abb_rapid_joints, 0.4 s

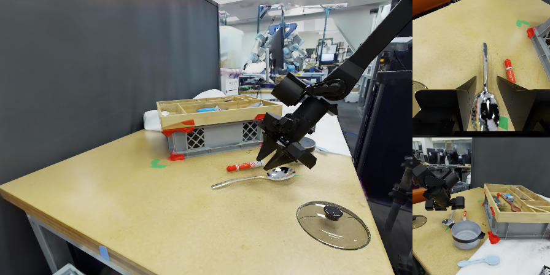R joints 9 113 55 2 -21 -39, 420 126 57, 47 44 -77, 78 -61 13, 38. Camera 234 578 298, 61 -72 -34, -77 -63 -3
MoveAbsJ [8.6,112.7,55.4,1.9,-21.3,-39.4], vmax, fine, tool0;
g_MoveTo 37.8;

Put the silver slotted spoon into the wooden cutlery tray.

MoveAbsJ [9.6,119.9,56.5,8.7,-19.9,-37.4], vmax, fine, tool0;
g_MoveTo 37.6;
